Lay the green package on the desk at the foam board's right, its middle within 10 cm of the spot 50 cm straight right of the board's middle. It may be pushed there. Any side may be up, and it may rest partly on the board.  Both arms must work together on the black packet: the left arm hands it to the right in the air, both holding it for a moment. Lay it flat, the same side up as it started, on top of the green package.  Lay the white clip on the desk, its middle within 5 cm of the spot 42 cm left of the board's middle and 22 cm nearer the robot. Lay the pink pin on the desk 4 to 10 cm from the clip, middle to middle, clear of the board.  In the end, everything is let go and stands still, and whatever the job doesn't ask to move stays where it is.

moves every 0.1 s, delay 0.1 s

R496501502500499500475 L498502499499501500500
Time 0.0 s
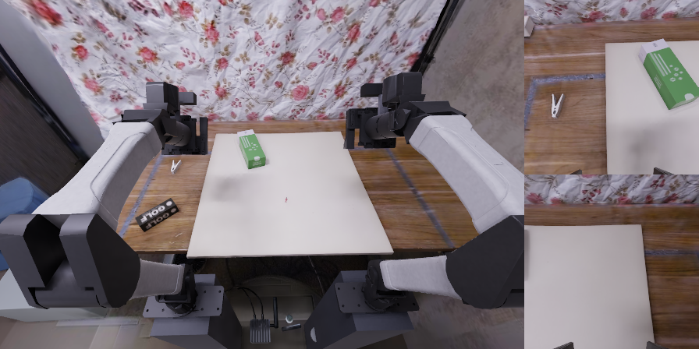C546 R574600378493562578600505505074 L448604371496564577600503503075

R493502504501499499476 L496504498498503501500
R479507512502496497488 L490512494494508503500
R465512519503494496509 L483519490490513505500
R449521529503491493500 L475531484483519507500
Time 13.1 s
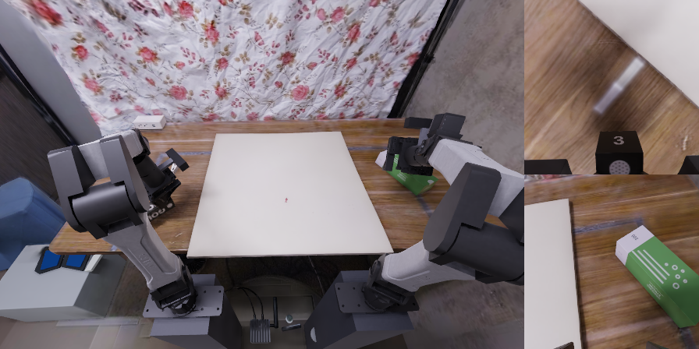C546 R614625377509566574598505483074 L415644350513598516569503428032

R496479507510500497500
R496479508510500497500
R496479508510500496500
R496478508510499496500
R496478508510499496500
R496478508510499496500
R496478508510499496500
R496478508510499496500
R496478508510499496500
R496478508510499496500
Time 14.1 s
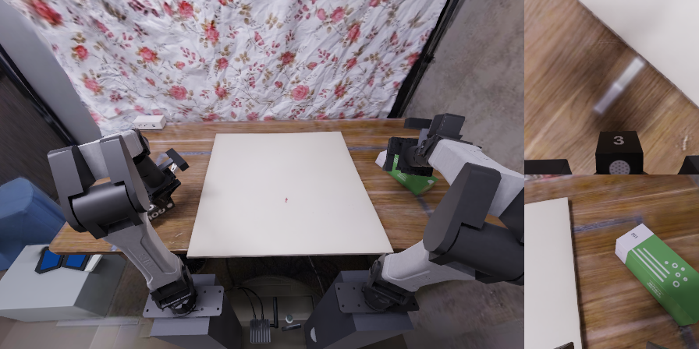C546 R613625376510566574598506482074 L415644350513598516569503428032

R497479509510499496500
R500483510508500497500
R502490509506500498500
R503494507504500499500
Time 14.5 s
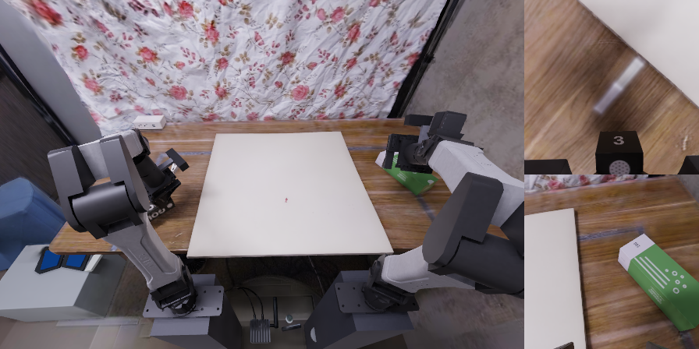C546 R612621377510562578599505484074 L415644350513598516569503428032

R503494507504500498500
R503495507504500498500
R503495507504500498500
R503495507504500499500
R499495505504500498500 L504498501500498500490
R495495504504499498500 L508497501500497500490
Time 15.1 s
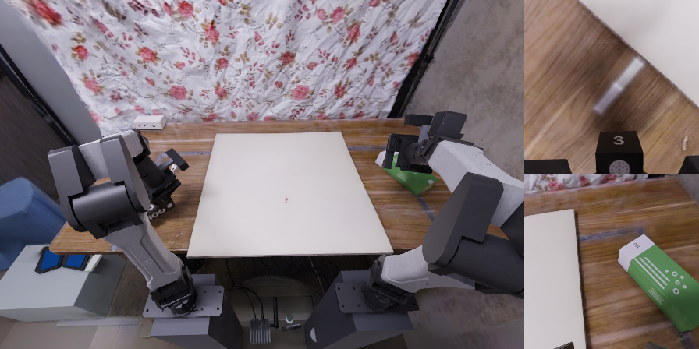C546 R612621377510562578599505483074 L415644350513598516570503428032

R479496498505496498500 L523493504500490499490
R466494493507494497500 L538489506500485498490
R449494486509491497500 L557486509500477497490
R440494483510490497500 L568483511501470496490
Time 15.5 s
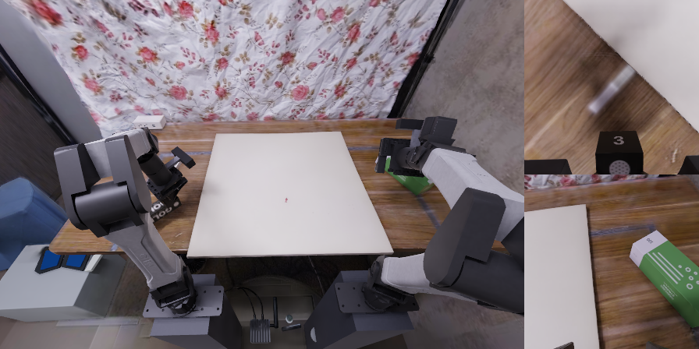C546 R603622374506561579599504489074 L422644351513598515575500433032

R434494482510489497500 L575481512502463496490
R433495482510490497500 L577480513503459496490
R434497481510491497500 L577481514504456496490
R436500479509493498500 L577482517505455495490
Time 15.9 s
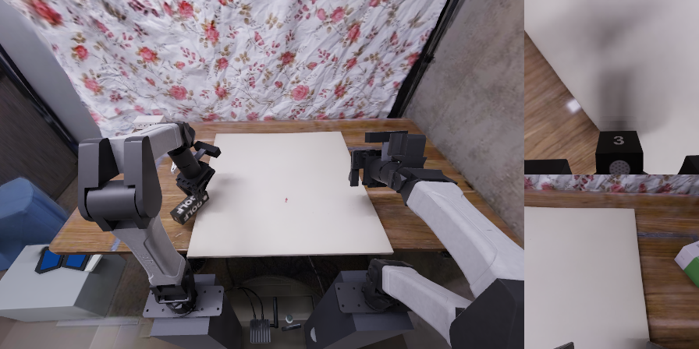C546 R577621366493554584600501508074 L447641355512598514589495455032

R438501478508494498500 L577484519505454495490
R439500479508496499500 L578486521505454495490
R440500479508497499500 L578491522503455494490
R440500480508498499500 L578495521502456494490
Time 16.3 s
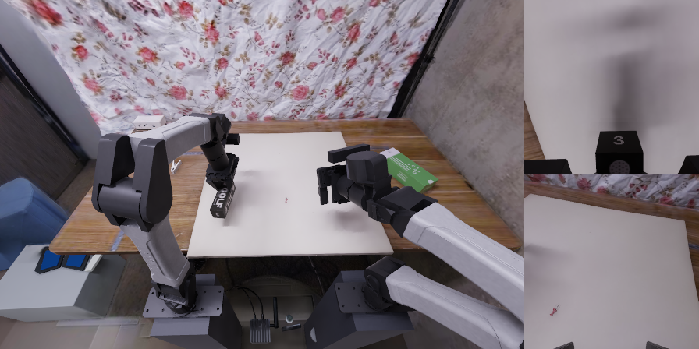C546 R548623354475549584595496530074 L476636360508598520600493495032

R440499483509499500500 L571497519501459494490
R439498485510500501500 L564495518501463495490
R442496489510501502500 L547495514501472496490
R443489491510501505500 L533497509500479498490
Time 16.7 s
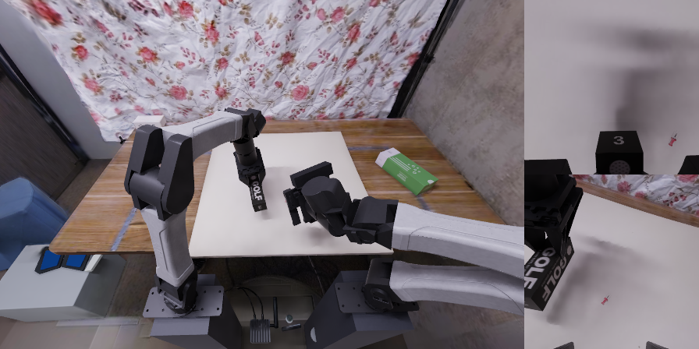C546 R529627345469548582591488541074 L496635365506597523597488523032

R453479498509503509500 L515499502499486500490
R459475502508503511500 L506501499498491501490
R473478505506504510500 L500501498498495501490
R481484505504503508500 L499501498498497501490
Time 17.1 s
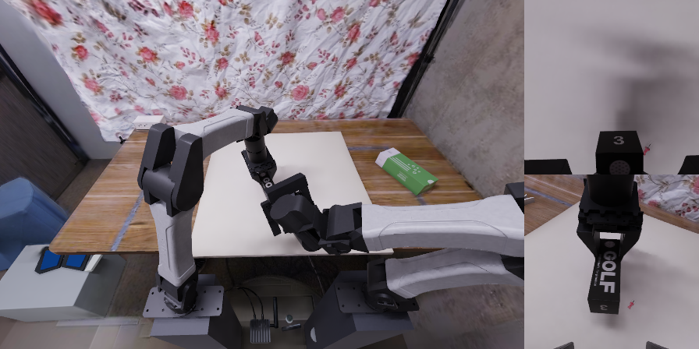C546 R517626341468543584590485541074 L503634368504597525593487535032

R486487505503502507500 L499501498
R487488504502502506500 L499501498
R487488504502501506500 L499501498
R487489504502501505500 L499501498
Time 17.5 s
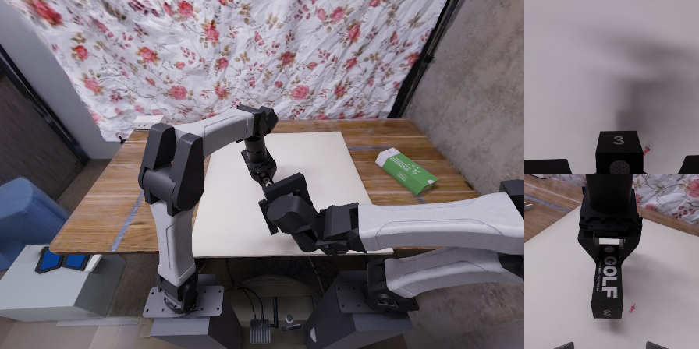C546 R517626342469542585591486540074 L503634368504597524592487536032

R487489504502500505500
R487489503502500505500
R487489503502500505500
R487489503502500505500
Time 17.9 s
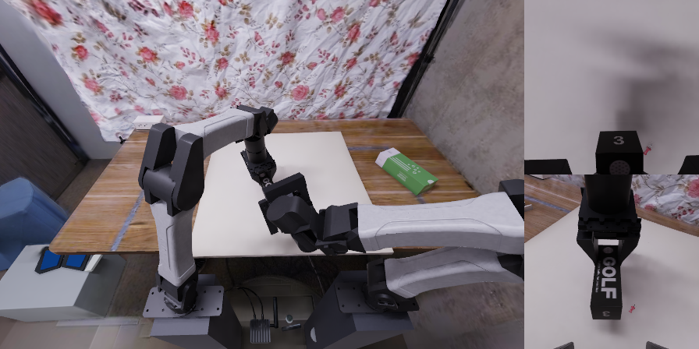C546 R516625342469542586591486539074 L502634367503597523592488537032

R487489504502500505500
R487489504502500505500
R487489504501500505500
R488489504501500505500
R488489503501500505500
R488490503501500505500
R488490503501500505500
R488490503501500505500
R488490504501500505500
R488490504501500505500
R489491503501500505500
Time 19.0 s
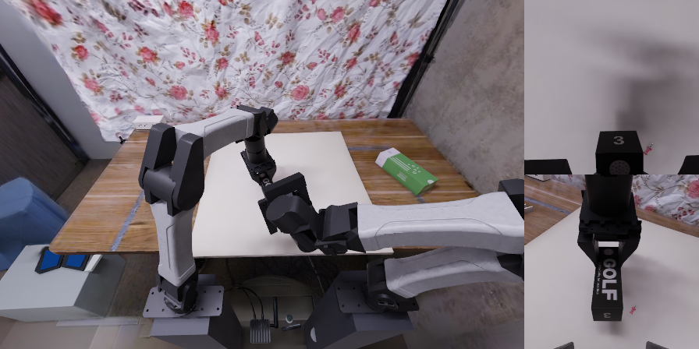C546 R516625342469541586591487539074 L502634367503597523592488537032

R490492503501500504500
R491493503501500504500
R491493503501500503500
R491493503501500503500
R491493502501500503500
R492493502501500503500
R492493502501500504500
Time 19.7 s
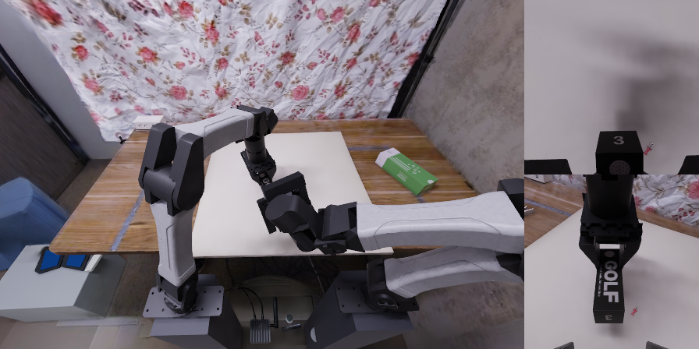C546 R515625342469541586591487539074 L502634367503597523592488537032

R491494505501500503500
R491495507501500503500
R488500516501500503500
R486504524501500503500
R485509533
R483512537501497501500
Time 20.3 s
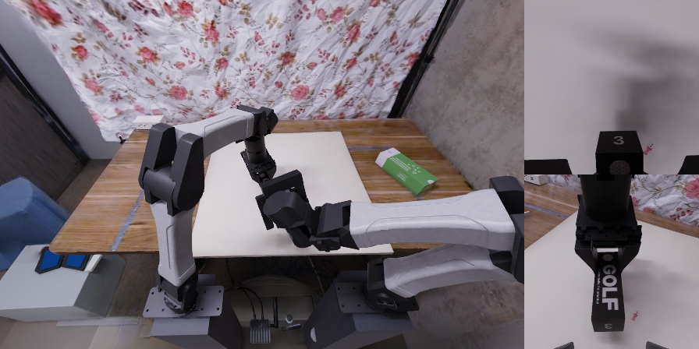C546 R514626346471540587592488536074 L502634367503597523592488537032

R481512535501495501500
R480511532501494501500
R481506525501494502500
R482502521502494503500
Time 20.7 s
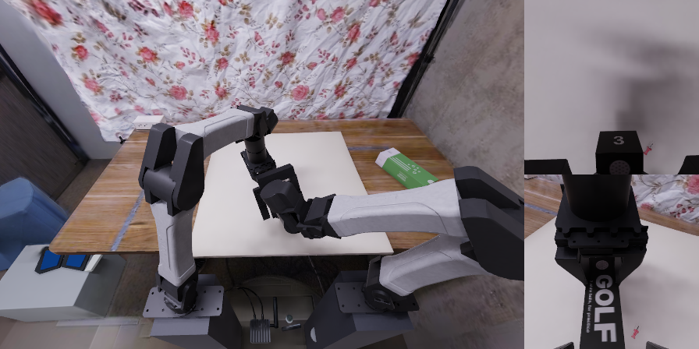C546 R512633357473542587593487535074 L502634367503597523592488537032

R484497515502494503500
R485494512502495503500
R488494508502496502460
R490495507502496502460
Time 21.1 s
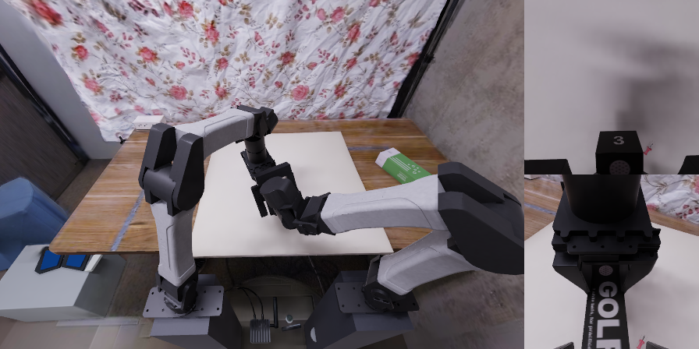C546 R511633359471541586592488537067 L502634367503597523592488537032

R491495506501497501460
R492495506501497501461
R493495506501498501468
R493495507501498501468
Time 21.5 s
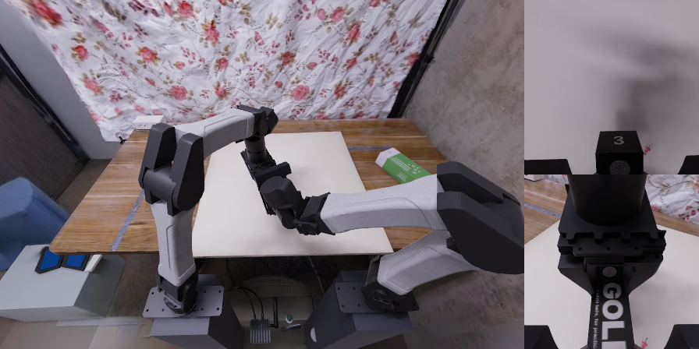C546 R510633359470541586592488538032 L503634367503597523592488538032

R493495507501498501468
R493495507
R493495506
R493495506
R493495506
R494495506
R494495506
R494495506
R494495506
R494495506
R495495505
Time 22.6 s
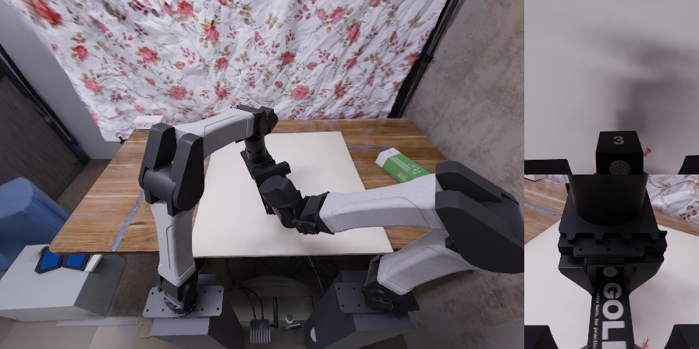C546 R509633360469541586592488538032 L502634368503597525592488538032

R495495504 L501501498
R496495503 L501501496
R496495502 L501501496
R497495502 L501501496
R497495502 L501501496
R497495502 L501501496
R497495502 L501501496
R497495502 L501501496
R497495502 L501501496
R497495502 L501501496
R497495502 L501501495
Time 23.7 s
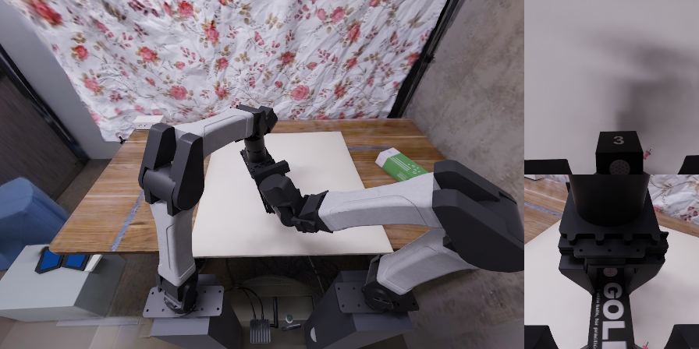C546 R509633360469541586591488539032 L502634369503597525592488538032

R497496502 L501501495
R497496502 L501501496
R497495502 L501501496
R497495501 L501501495
R497496501 L501501495498501500534
R497496501 L501501495498501500534
R497496501 L501501495498501500532
R495496499 L504501496498500498512
R492496498501498503490 L507500496498500497500
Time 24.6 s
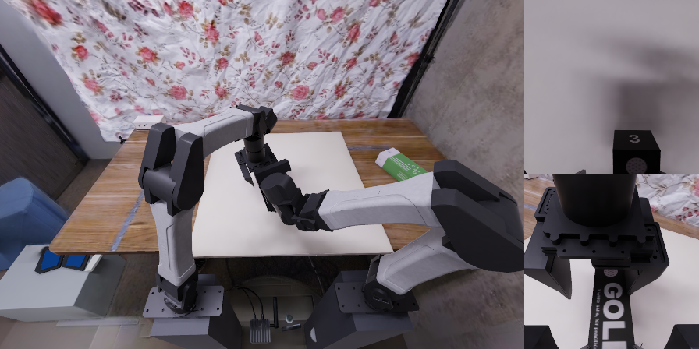C546 R511633362471541587592487537032 L500634369500597526592490537065

R493496498501498503490 L507500495498500497500
R493496498501499503490 L507500495498500497500
R493496498501499503490 L507500495498500497500
R493496498501499503490 L507497495498500497500
R493496498501499503490 L507493494498500497500
R493496498501499503490 L505480492498500497500
R493496498501499503490 L504468490498500497500
R495498498 L503459488498501496500
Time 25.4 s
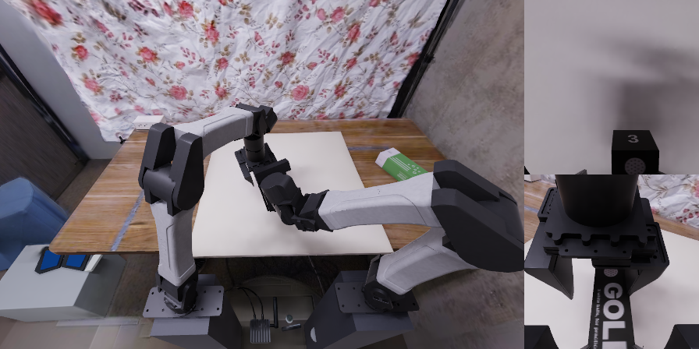C546 R510632362470539587592488537032 L500633369499596526592491537064

R498503496 L503455485497502495500
R506512493496497497490 L503462483496503495500
R513519492494497495490 L502469483496505494500
R532526495492497493490 L500478484497506495500
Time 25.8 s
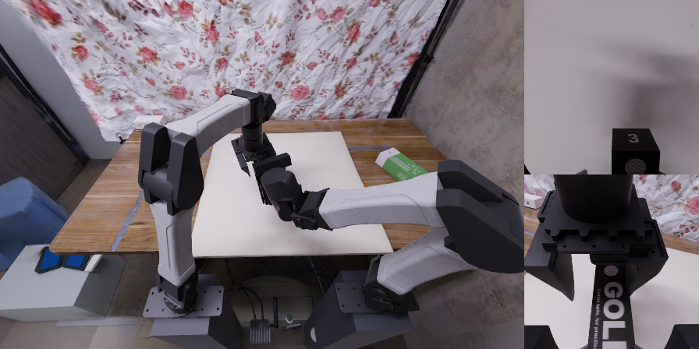C546 R507625364468530590593492535032 L497624371496595530593493536064

R547530497491496492490 L497484486497507496500
R571529503491497492490 L490486492499508497500
R590529509492501491490 L479487498501508500500
R605528514493505490490 L455493505503507504484
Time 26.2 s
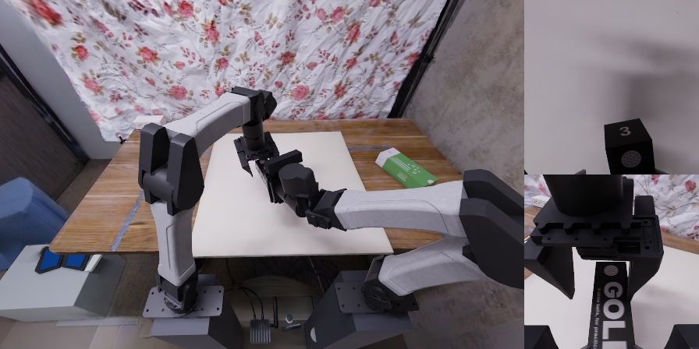C546 R512624365455531584588498548032 L501623369505596528595487529066

R618532518493511488490 L427500509502505510484
R631536521492517486490 L391510513501503518491
R643540524491524484490 L354522517500500527500
R652541526490531484490 L326532518498498536494
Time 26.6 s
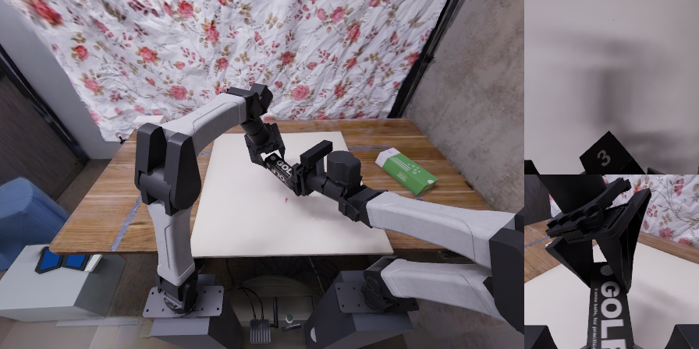C546 R531623371437528572575501566032 L505619378531588535592463511051

R649534524491531486490 L317539517497496539500
R595528502489507494490 L371526519501505524500
R565528498486493499490 L412522526504512514500
R561525500487490503490 L420525533505512510500
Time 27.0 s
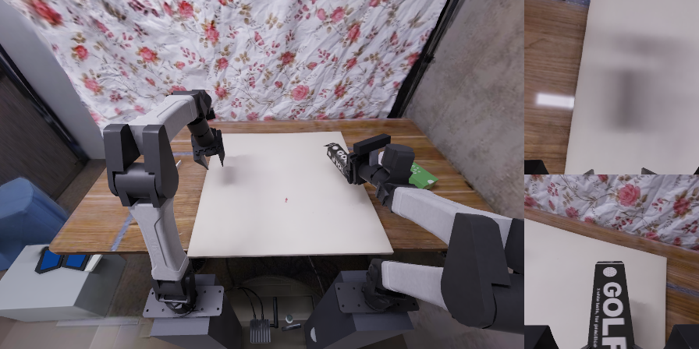C546 R577625383470532590593490535032 L457629381501595530598492520050

R560523500488490505490 L414524541507509508500
R557522499488490507490 L410516548511508507500
R554522498488491508490 L412510552513508507500
R553521497488492509490 L421507548513508507500
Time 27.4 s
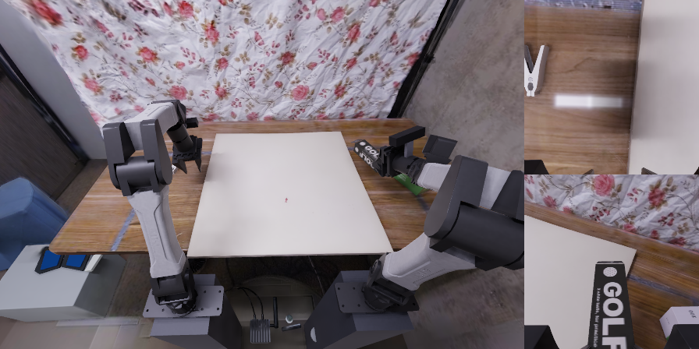C546 R604626391469535588592488537032 L432640387499596526599498512050

R553522497488493510490 L428508543512508506500
R553523496488494511490 L443506533510506505500
R552523495487495513490 L455503526508504504500
R544523493487495514490 L470499518507502504500
